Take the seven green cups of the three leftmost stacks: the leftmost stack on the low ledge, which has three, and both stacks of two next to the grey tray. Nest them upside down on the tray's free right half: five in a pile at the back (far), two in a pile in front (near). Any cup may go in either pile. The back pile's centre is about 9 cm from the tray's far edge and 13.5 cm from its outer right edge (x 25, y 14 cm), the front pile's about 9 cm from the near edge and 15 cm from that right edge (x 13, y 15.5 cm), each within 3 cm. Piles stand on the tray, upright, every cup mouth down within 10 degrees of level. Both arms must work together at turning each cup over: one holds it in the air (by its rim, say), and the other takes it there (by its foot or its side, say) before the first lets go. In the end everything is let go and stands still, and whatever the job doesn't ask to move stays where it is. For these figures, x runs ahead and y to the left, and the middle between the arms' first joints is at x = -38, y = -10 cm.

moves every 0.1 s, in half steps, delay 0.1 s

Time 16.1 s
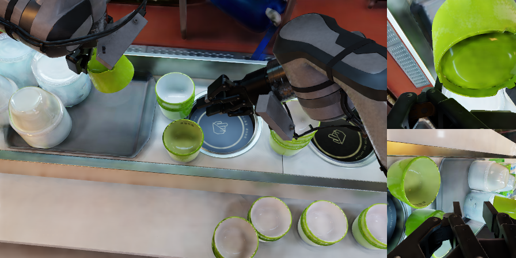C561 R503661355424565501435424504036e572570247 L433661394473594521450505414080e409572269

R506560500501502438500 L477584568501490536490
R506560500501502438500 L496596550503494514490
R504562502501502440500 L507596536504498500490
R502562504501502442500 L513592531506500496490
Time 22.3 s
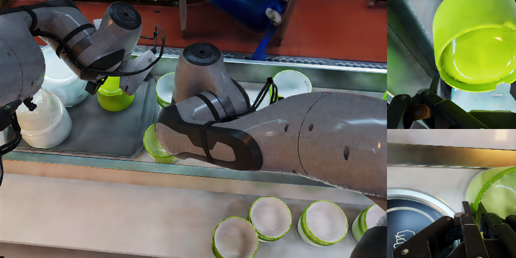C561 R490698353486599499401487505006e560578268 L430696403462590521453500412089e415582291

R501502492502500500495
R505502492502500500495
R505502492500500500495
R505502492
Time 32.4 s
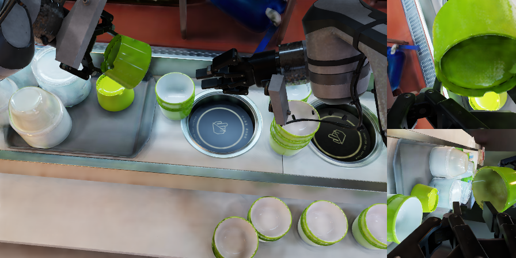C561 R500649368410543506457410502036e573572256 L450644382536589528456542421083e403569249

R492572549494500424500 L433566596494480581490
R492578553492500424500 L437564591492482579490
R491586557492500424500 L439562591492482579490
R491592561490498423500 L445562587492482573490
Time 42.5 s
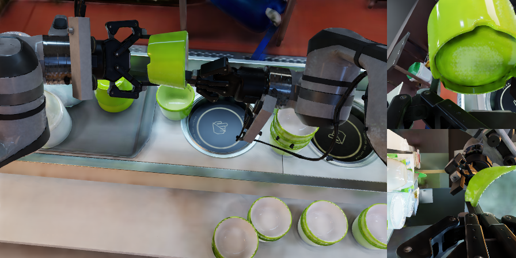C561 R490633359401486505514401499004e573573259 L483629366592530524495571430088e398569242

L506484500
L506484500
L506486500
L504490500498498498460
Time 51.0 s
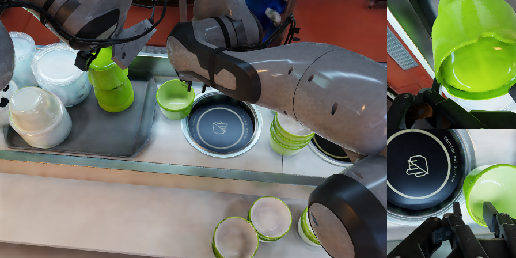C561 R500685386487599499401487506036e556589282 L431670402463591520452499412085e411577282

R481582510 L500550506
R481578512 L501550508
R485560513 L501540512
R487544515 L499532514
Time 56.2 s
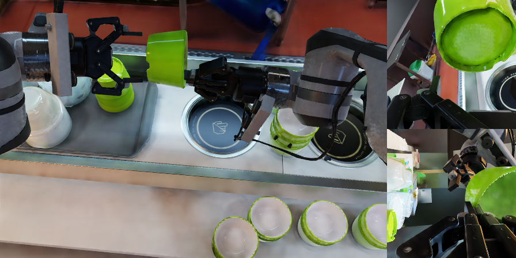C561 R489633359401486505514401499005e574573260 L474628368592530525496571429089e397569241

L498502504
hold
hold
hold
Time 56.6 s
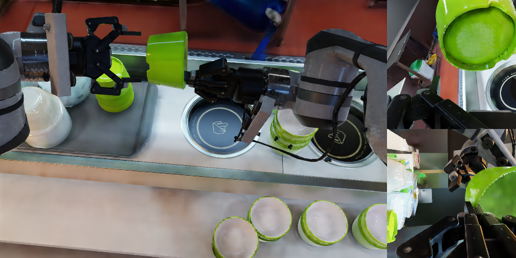C561 R489633359401486505514401499005e574573259 L474628368592530525496571429089e397569240

hold
hold
hold
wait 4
L502496502
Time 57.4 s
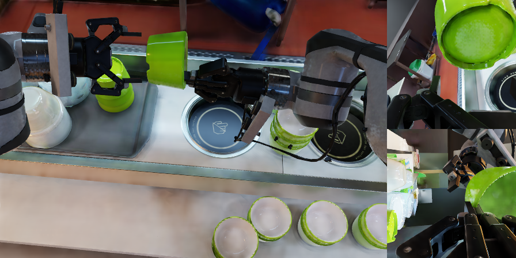C561 R489633359401486505514401499005e574573259 L474629368592530525496570429089e398569241

L502496502
L518500505
L535504507
L550502504
L558500501
L550492494
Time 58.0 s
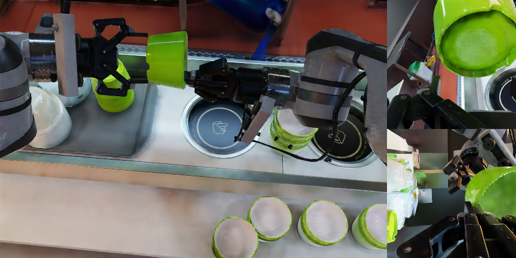C561 R489633359401486505514401499005e574573259 L479629368592530524496570429089e398569242

L537484487
L519484490
L508486495
L502488496
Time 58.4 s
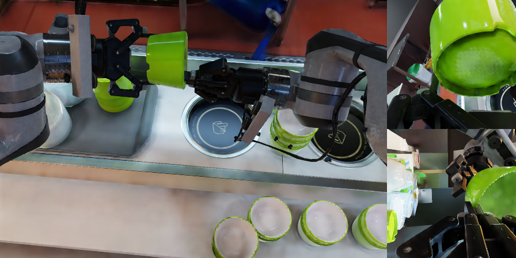C561 R489633359401486505514401499005e574573260 L484628366592530523495571430089e399569242

L500490498
L502492498
L502492498
L502492496500498500460
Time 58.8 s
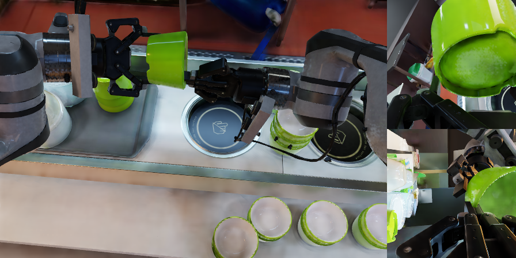C561 R489633359401486505514401499005e574573260 L484628367592530524495571430089e399569242

L500494494498498500460
L498496496498498498460
L498498496498500498460
R498504498 L500500494498500498460
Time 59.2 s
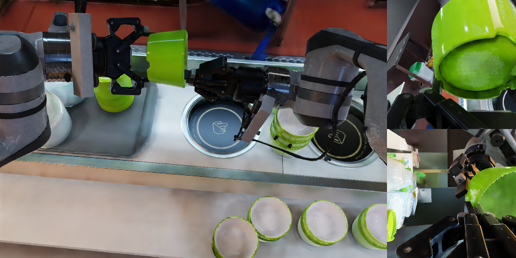C561 R489633360401485506515401499005e574573260 L484627367592530525496571430084e399569241

R498504498 L500500494498500498460
R500504498 L500500494
L500498496
L502498496
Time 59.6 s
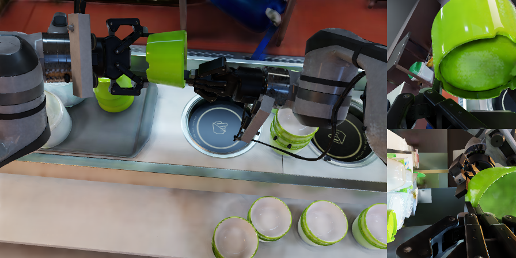C561 R488633360401485505515401499005e574573260 L484627366592530525496571430084e398569241

L502498496
L502498496
L502498496
L502498496
L502498498
L502498498
L502498498
L502498498
L502498498
L502498498
L502498498
L502498498
L502498498
L502498498
R502502500500500498531 L502498498
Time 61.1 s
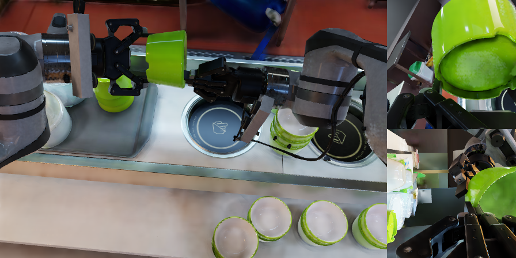C561 R488633359401485505515401499005e574573260 L483627366592530525497570429084e398569241

R502502500500500498531 L502498498
R502500500500500498528
R500498496500500500519 L496502504
R498496494500498500510 L493506507
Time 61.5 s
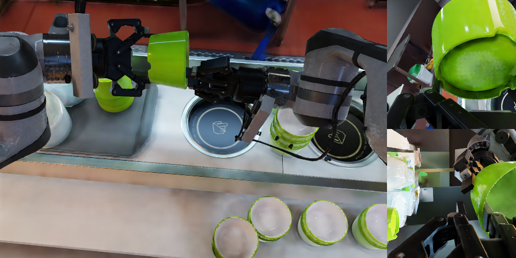C561 R489634360401487506513401499035e574573260 L485626365593529524496570429084e398569240

R496494494 L493508509
R496494494 L493510509
R496494494 L493508511
R496494494 L493508511
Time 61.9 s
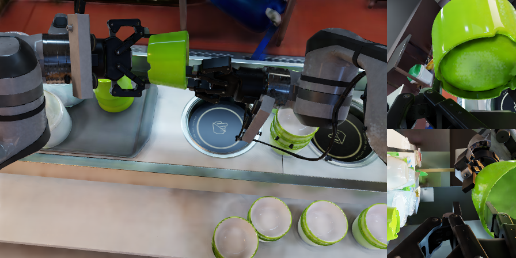C561 R489634360401487506513401499036e574573260 L485626365593529524497570429084e398569240

R496494494 L495506508
R496494494 L497506508
R498494496 L498506506
R516496497 L469506509500500506490
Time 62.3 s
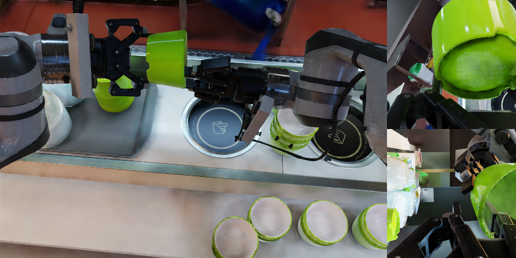C561 R489634360401487506513401499036e574573260 L484627366592529525497570429084e398569240

R532498495 L437504511501500508490
R565512487498500494500 L406508524498498524490
R594526476497500486500 L390508531495496537490
R584552443497502464500 L405510542491492557490
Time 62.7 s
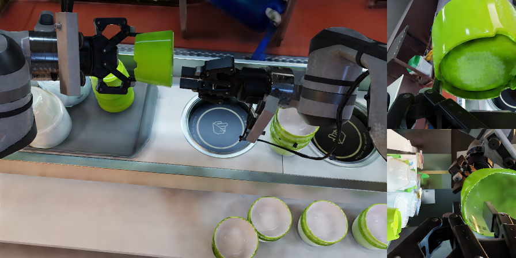C561 R494636359401490504510400499036e574573257 L472630369588539527491570429084e398569240

R561568415496502444500 L426512554490490573490
R531580391496504428500 L441516563488486579490
R515582382497506418500 L449522570490486579490
R512584377497506414500 L446530577490484575490
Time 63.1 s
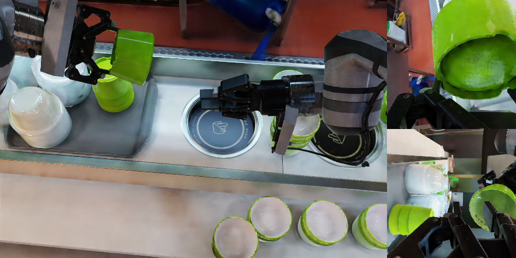C561 R501648348402521502479402502036e573570245 L459633375565570529470559425084e400569241

R514588376499506412500 L438536581490484575490
R518590378499508412500 L434538584490484573490
R523594382499508414500 L434536584490484573490
R525596384501508414500 L436534581488484573490
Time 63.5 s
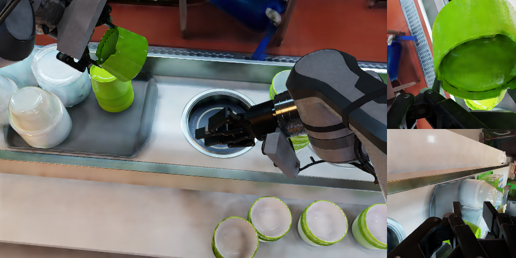C561 R501660331421561500439421503036e568570224 L449640385530591530455541421084e405569249

R527596385501506414500 L434532578488482573490
R529596389501506416500 L434530580488482573490
R529594391501506416500 L432528580488482573490
R532592395503504415500 L436528577489482569490
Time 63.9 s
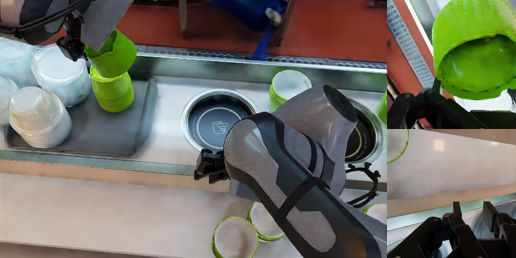C561 R503674313455589499411455504036e563573207 L438646393491596526449518416084e408570262

R532592397503504415500 L440530577491484567490
R531584407504504421500 L461546561494486549490
R529578417502504428500 L480564548495490533490
R529560435500504444500 L496562526497494514490
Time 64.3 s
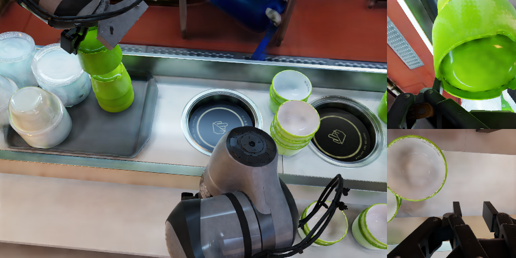C561 R505687298495600500400495504036e558578198 L430653401464591521451501413084e410574275

R524544454496502456500 L505552512500496504490
R516522475496502474500 L507524507
R509508489495502486500 L504504506
R504500496494500494500 L502496504
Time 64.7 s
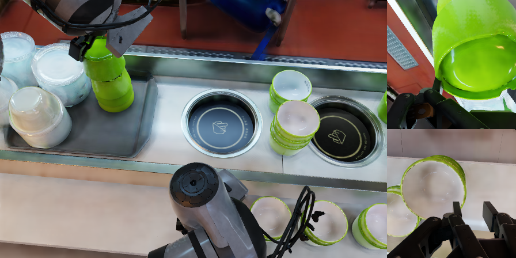C561 R508693292513599501401513506036e554580195 L431661402463591519452499412084e410576280

R502496498494500496500 L500496502
R500496496494500496500 L500496502
R498498494494500498500 L500496502
R496498496 L500496500
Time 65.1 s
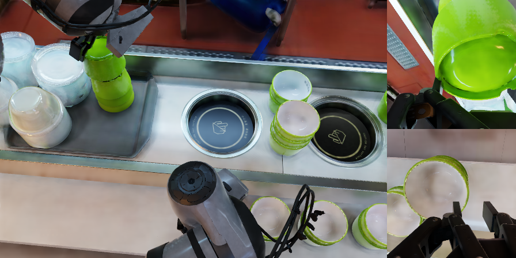C561 R509693292514599500401514506036e553580195 L431660403463591519452500412084e410576281

R496500496
R498502498
hold
L498498498
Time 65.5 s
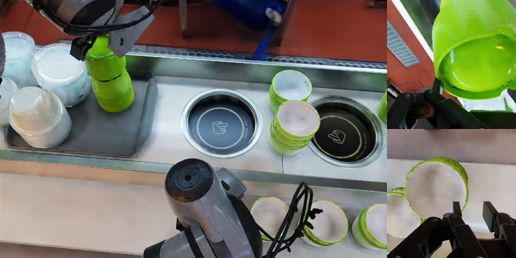C561 R509693292514599499401514506036e553581196 L431660403462590520453500412084e411576280

L496498498
L496498498
hold
hold
hold
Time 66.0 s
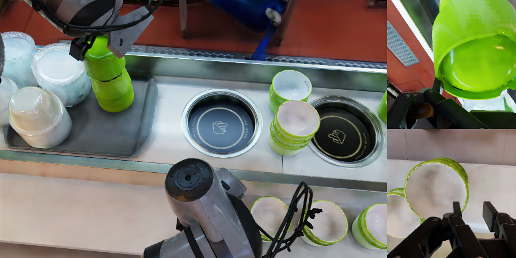C561 R509693292514599499401514506036e553580196 L431660403462590521453500412084e411576280

hold
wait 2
R500520498 L500514500
R502542494 L500526500
R504566494 L500540500
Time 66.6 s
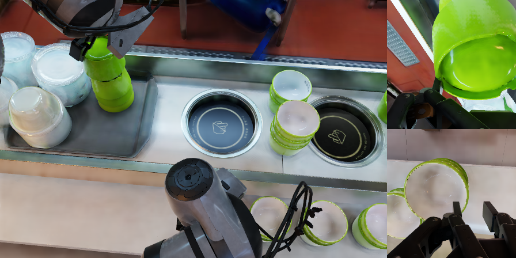C561 R508694291514599498401515505036e552580197 L431661402462590521452500412084e410576280

R508584495 L500548502
R512584497 L502548504
R512576499 L502548506
R508556499 L503538508
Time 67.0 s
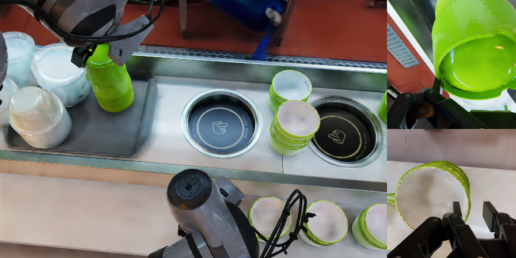C561 R510704291515599498401515504036e550578202 L430667402462590521452500412084e410576280

R502540500 L503530508
R500526500 L503520510
R500516500 L503512510
R502512500506504500465 L503510510500498500514
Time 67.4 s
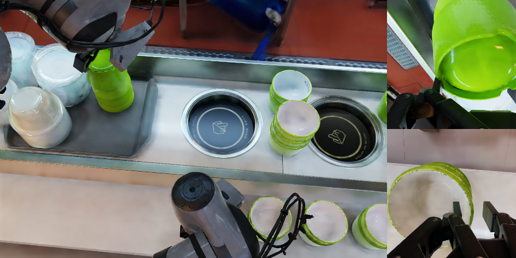C561 R510708291514599497401514504036e549577207 L430670401463590521452500412084e410576281

R504510500506504500465 L503508508500498500505
R504508500506504500468 L503508508500498500505
R504508502506504500478 L503508508
R504508502506504500488 L503508508
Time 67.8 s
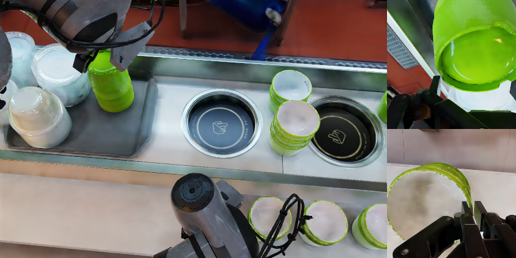C561 R510709291514599497401514504009e549577207 L430670402462590521452500412089e411576281

R504506500504502500495 L505506508
R504506500504502500495 L503502508
R504506500504500500495 L502498506
R504506500 L502496504
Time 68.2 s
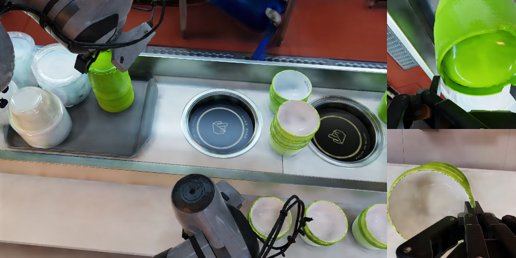C561 R509709291514599498401514505005e549577207 L431671402462590521453500412089e411577282

R504506498
R504506498
R504506498
R504472498 L498468498
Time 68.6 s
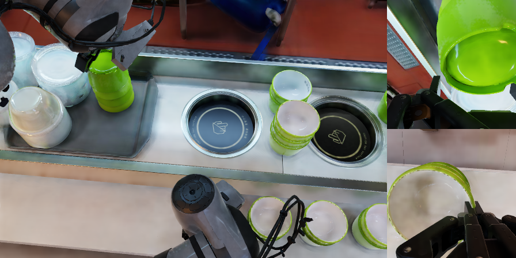C561 R509709291514599498401514505005e550577206 L431671403463590521453501412089e411577283

R504438498 L496436498
R504390498 L494402498
R506350496 L493380493
R496324498503498508495 L509392463498506476500
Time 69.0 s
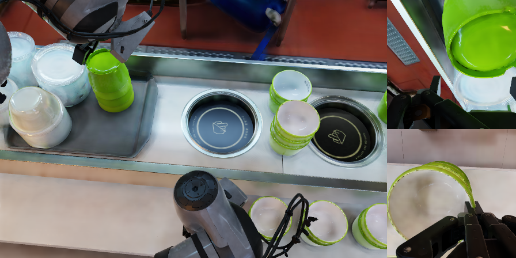C561 R510700291512599498401513508005e553578201 L430661405461589522454502411089e410576280

R490312501503494518495 L529412433498512454500
R482318503505494540495 L539440407501516436500
R472328502505494560495 L539458391506518425500
R465338511504494576495 L536468377510518421500
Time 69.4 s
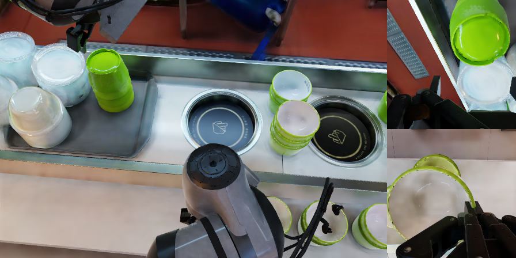C561 R506676294496600501400496509005e561582190 L438648399488597523452515413089e408572269

R465346519503492582495 L536470371512518419500
R469356543503492582495 L536470369514516421500
R469362563502490580495 L536468371516514420500
R469366585504492580495 L542466372518514420500
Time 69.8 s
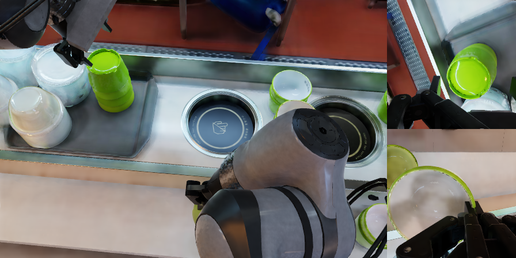C561 R501654301456590504411455508005e570582187 L446643384531592525457537418089e404569251

R462366601504492580495 L544466374518514418500
R457364614504492578495 L544466376520512418500
R456362622504492578495 L544466378518512418500
R454364628504492578495 L548466376518512418500
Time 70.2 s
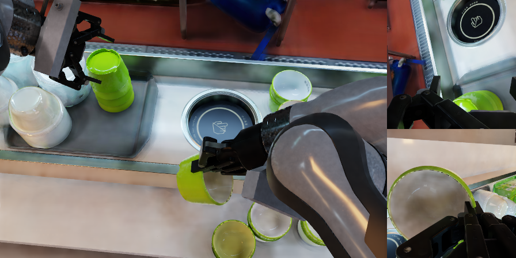C561 R497635315424565507436424506005e574577195 L454637369567569526472557423089e397570236

R454366630506492578495 L552466375515512417500
R458380622506492574495 L567474390515510431500
R461392613506490570495 L583482407513508443500
R469424591506490556495 L579490433511504465500
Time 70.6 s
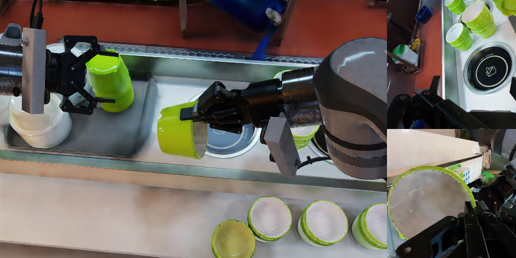C561 R491619332406532509468405505005e577571211 L465633355589539524490568427089e390572228

R476448572506490544496 L569498454508502479500
R484466545506492528495 L536502477507498489500
R488470525505492518495 L511504489506494496500
R493470511507492509495 L498506496506492498500
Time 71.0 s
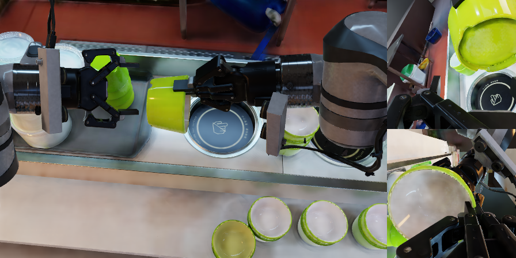C561 R489617340402518508483402504005e577569222 L474631350593531521493569428089e388572227

R496466504507492507496 L492508497506492500500
R498466502507494507496 L492508497506494500500
R498470502505494508496 L492508495506494500500
R500478502504496506495 L494506494504494500500
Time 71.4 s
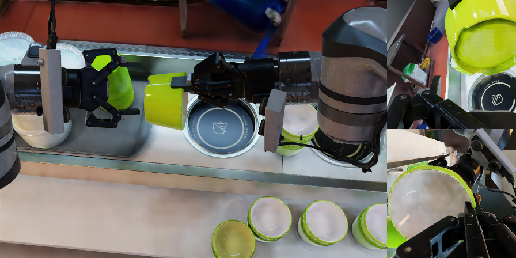C561 R488614340402516507484401502005e577569224 L474632350592531523495570428089e387572226

R500486504502496504496 L493502493
R498496502 L496500494
L496498496
R498504502 L496498500
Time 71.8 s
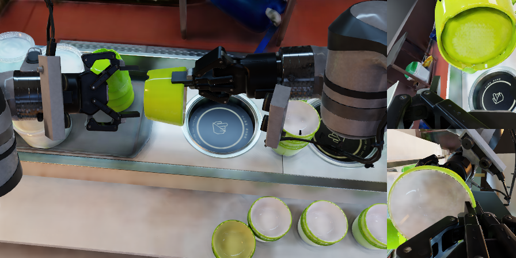C561 R488612341401514505486401501005e577569225 L473632349592530525496571429089e387573225

L498500504
L498500504
L500502504
hold
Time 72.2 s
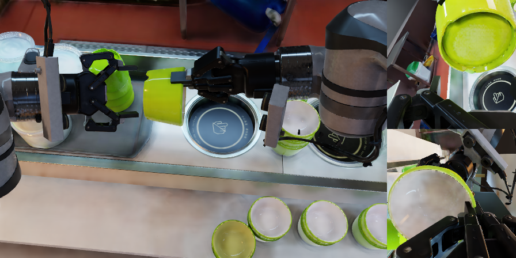C561 R488613341401514505486401501005e577569225 L473632349592530525496571429089e387573224

hold
hold
hold
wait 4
L502496502
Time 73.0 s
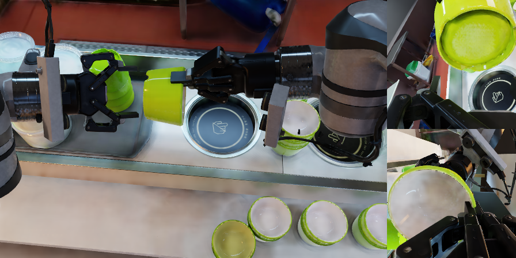C561 R488612341401514505486401501005e577569225 L473633349592531525496570429089e387573224

L502496502
L502496502
L500496502
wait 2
L516504505
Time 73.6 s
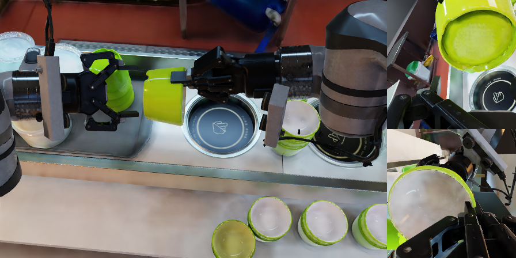C561 R488612341401514505486401501005e577569225 L473632350592530525496571429089e387573225

L533510509
L549508506
L560506503
L552496494
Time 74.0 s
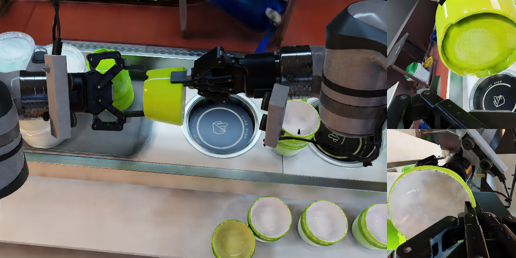C561 R488612341401514505486401501005e577569225 L478633350592529524496570429089e389572226

L539488487
L519488490
L507490493
L500492496
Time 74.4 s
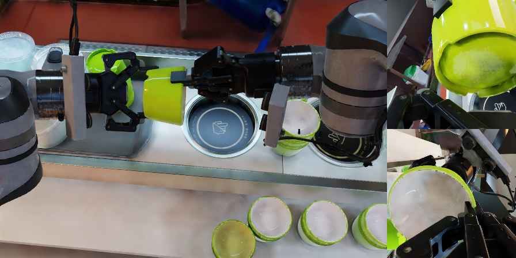C561 R488612341401514505486401501005e577569225 L483632349593530523495570429089e390572228

L500494496
L500494494
L500494494
L500494494500496500460
L497496492500498500460
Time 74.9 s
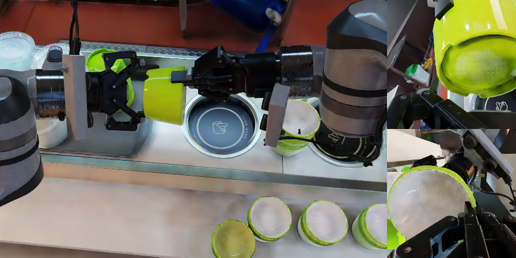C561 R488612341401514505486401501005e577569225 L483631349592531525495571430087e389572227

R498502496 L497498492498500498460
R496504494 L498498494498500498460
R496506496 L498500496498500498460
R496506496 L498500496500500498460
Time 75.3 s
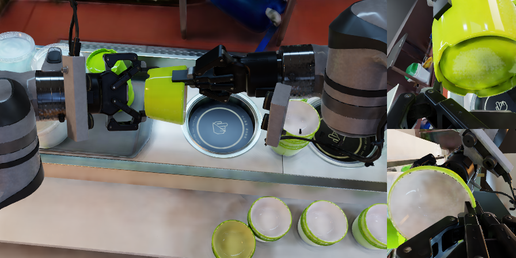C561 R489612341401514505486401501005e577569225 L483631348592531525496571429083e389572226

R498504498
hold
hold
L502496502
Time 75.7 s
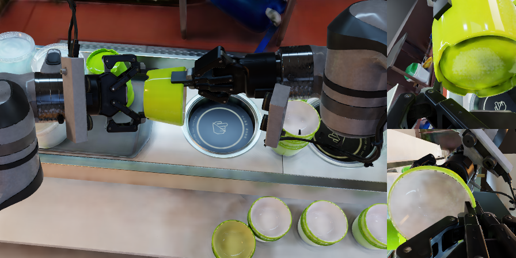C561 R488612341401514505486401501005e577569225 L483631348592530525496571429082e388572226

L502496502
L502496502
L502496502
L502496502
L502496502
L502496502
L502496502
L502496502
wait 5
R498504500500500500531
R498504500500500500531
R498504500500500500528
